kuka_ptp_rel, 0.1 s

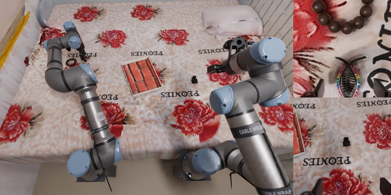R joints -73 -54 -111 -79 81 15, 375 -373 417, 46 -3 -89, -2 -100 2, 88. L joints -69 -154 -36 -81 90 -83, 855 499 24, 0 0 -100, 97 24 0, 78. Camera -85 -23 999, 49 0 -87, -1 -100 -1

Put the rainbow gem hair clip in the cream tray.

L: PTP_REL {A1 0.00, A2 0.00, A3 0.01, A4 -0.01, A5 0.00, A6 0.05}
L: GRIP(38.0)
